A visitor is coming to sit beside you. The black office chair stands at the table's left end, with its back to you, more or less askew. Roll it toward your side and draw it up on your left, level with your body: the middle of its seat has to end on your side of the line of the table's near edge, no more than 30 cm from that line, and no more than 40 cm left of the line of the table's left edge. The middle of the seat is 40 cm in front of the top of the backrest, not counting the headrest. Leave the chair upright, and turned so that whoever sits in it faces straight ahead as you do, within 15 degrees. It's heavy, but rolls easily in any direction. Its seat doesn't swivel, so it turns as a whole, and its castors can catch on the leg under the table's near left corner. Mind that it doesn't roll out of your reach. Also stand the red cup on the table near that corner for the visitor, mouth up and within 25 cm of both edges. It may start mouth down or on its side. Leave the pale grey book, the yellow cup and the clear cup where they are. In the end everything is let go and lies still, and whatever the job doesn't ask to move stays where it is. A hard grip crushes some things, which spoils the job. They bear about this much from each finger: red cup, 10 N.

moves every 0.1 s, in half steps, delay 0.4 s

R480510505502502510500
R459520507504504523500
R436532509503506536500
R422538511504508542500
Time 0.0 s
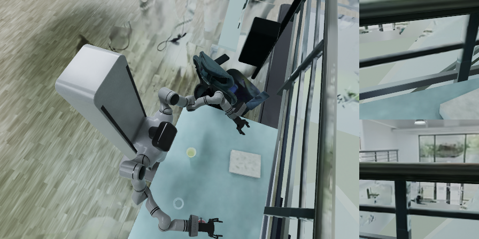C566 R561807219596526491490500400064e447799265 L619809369566557452441501419065e521792411

R411544512504508547500e465484467
R407546513504508549500e473478460
R399546511503508549500
R397546514504510549500
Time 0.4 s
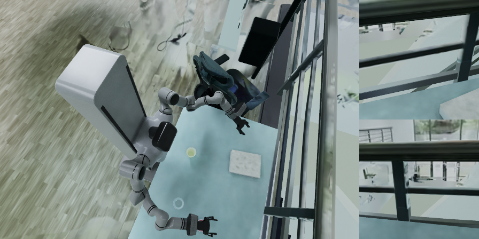C566 R550813222588546489485504401064e443798262 L619809369566557452441501419065e521792411

R403544513505508544500
R410540514505506540500
R432528511503506531500
R455518507501502522500
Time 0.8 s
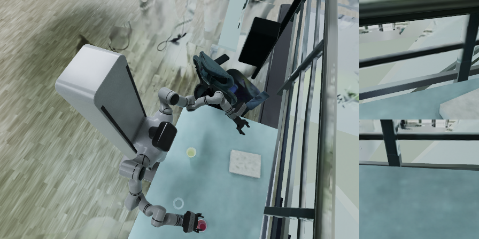C566 R529823226565575487477503403064e440795256 L619809369566557452441501419065e521792411

R479508503500500509500
R493502499
hold
hold
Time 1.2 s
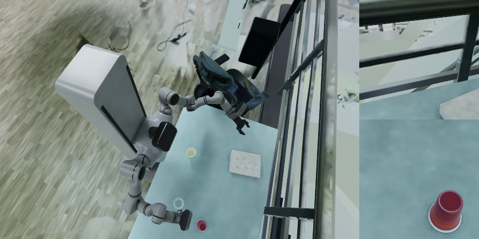C566 R515829229546588487473500404064e439792251 L619809369566557452441501419065e521792411

R516520491
R534538482
R554554480
R565560475
R567554478
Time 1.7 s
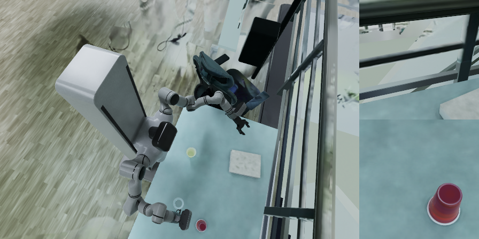C566 R515831228545588487473500404064e441792251 L619809369566557452441501419065e521792411

R566546481
R561532483
R553520487
R544508491
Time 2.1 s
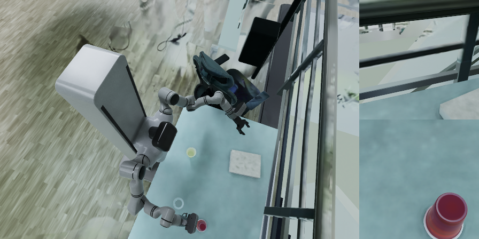C566 R527843222545588487472500404064e447793252 L619809369566557452441501419065e521792411

R536504492
R525502493
R518500496
R510500498500500500495
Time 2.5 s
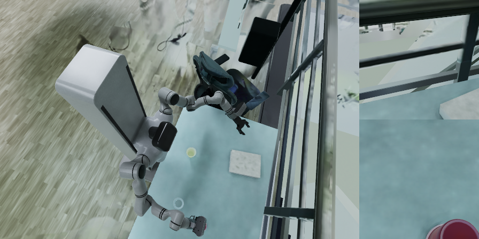C566 R537848220545588487472500404064e454792252 L619809369566557452441501419065e521792411

R504500498500500500495
R502498499500500500495
R502498499500500500495
R502498499500500500495
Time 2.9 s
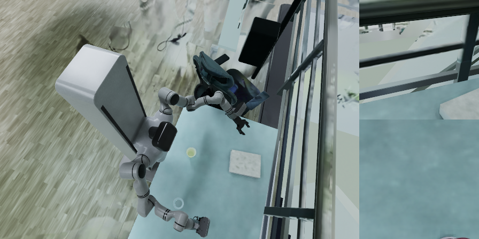C566 R541849219545588487473500404063e458790251 L619809369566557452441501419065e521792411

R500500500500500500495
R500500500500500500495
hold
hold
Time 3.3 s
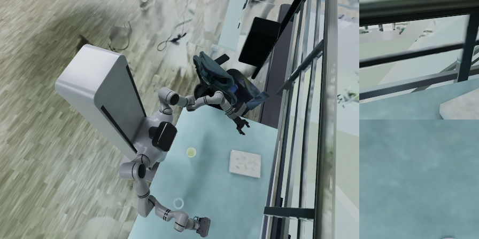C566 R541849219545588487473500404056e458790251 L619809369566557452441501419065e521792411

hold
hold
R500500500500500500495
R500500500500500500509
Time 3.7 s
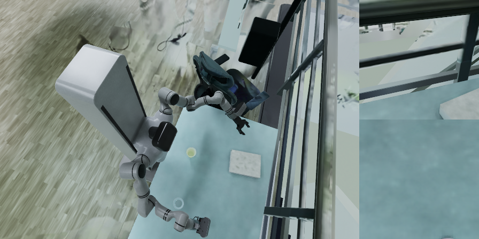C566 R541849219545588487473500404053e458790251 L619809369566557452441501419065e521792411

hold
hold
hold
hold
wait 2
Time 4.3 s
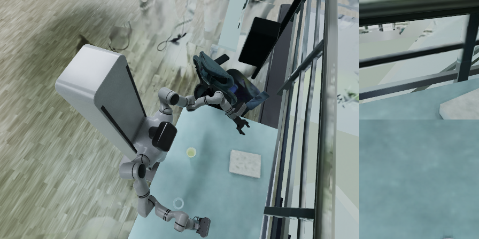C566 R541849219545588487473500404053e458790251 L619809369566557452441501419065e521792411

hold
R502478504 L485496487490504507466
R502456505504500498500 L470492472482508515466
R509426516514498496500 L453488460474512521477
R508412527523500496500 L442482449467514524494
R516402541532500492500 L438482445464516527500
R518402553540498491500 L437482443462516528500
R520414563544498491500 L434480442462516528500
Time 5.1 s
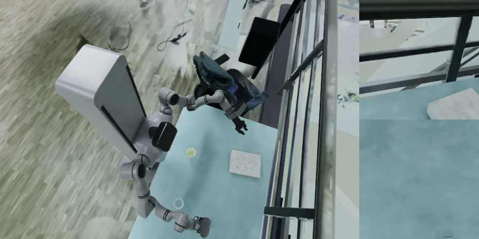C566 R541839222546589494472508404053e461786247 L611807363556556439437482425032e522791411

R521426570546500490500 L432482441463518530500
R522442578546500490500 L433482440463518530500
R524454581546498490500 L434480442462516528500
R524460588548498489500 L432480441460516529500
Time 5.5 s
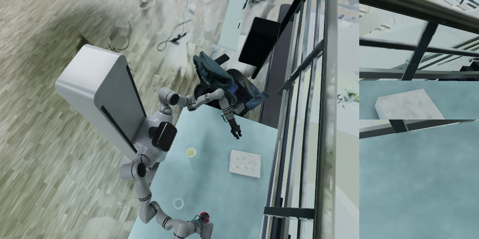C566 R544822231551585517473534410053e465781243 L600804353540548422436454438031e522791410

R523462589549500491500 L432480441460516529500
R523462589549498491500 L432480443461516531500
R523462589548498489500 L432480443461518531500
R523462589548500489500 L438480445464516527500
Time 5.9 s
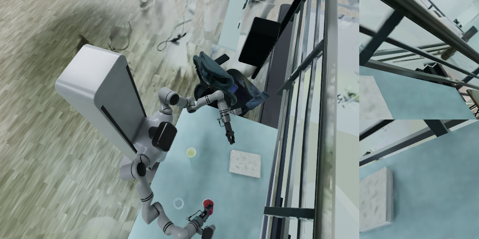C566 R549811248556570543477564427053e469779244 L586800341522531407443427463031e520793407

R523464589549500491500 L442482449467514524500
R522464587549500491500 L457486463475510518500e482510489
R522464587549500491500 L471490474483508512500e487506499
R522464587550500490500 L490494492492502506500
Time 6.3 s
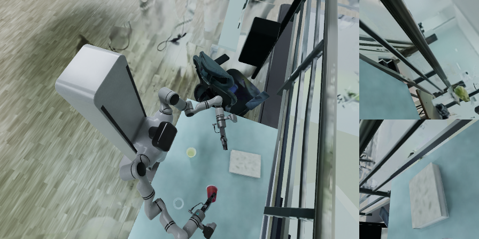C566 R554803266561547564483586453053e471783249 L573796329506508400458410490031e517796401

R523462584550500490500
R520466579547500492500
R518468573542500492500
R514476555531500495500
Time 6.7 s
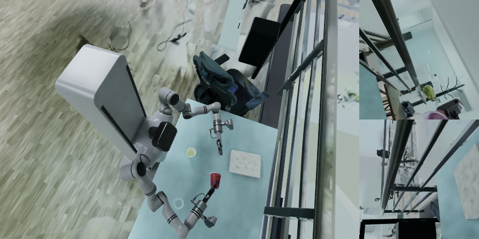C566 R558795283563518576489598485053e473790260 L566794324500495400466406505031e514798399

R511482539521498497500e492510521 Le498500516
R507490516510500498500e490506502 Le499500518
L504502505
R500500496 L500500500
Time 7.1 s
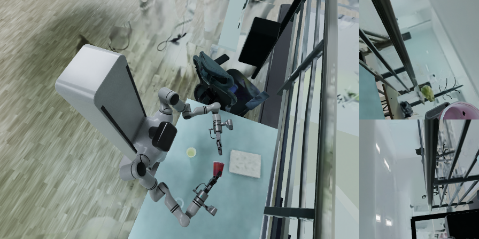C566 R562789297563493577494599514053e474794270 L566794324501495400466406505031e514798399

hold
hold
hold
hold
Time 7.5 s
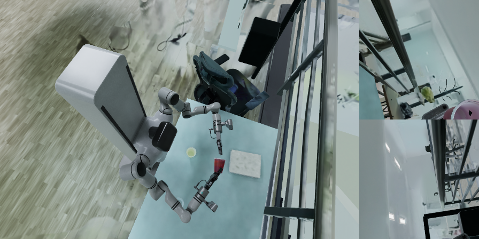C566 R563788300563489577495598518053e473795272 L567794324501495400466406505031e514798400

hold
hold
L499498483
L496498467
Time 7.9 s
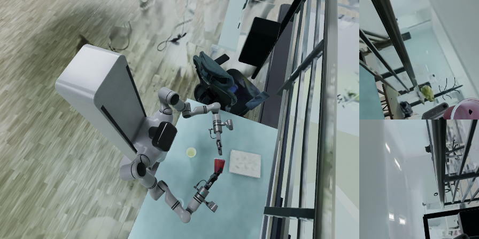C566 R563788299563489577495598518053e473795272 L566794324501495400466406505031e514798401

L491498451
L493496446
L494496448e497502493
L496496453e500500500
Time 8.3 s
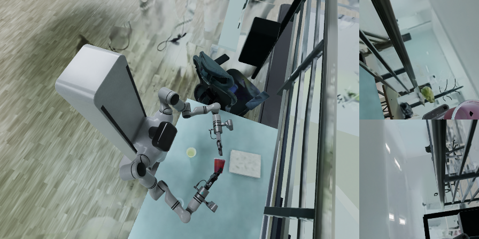C566 R563788299563489577495598518053e473795272 L566794321501495400466406505031e513798399

L501498473
L501496482
L499498487500500500495
L497500493500502500495
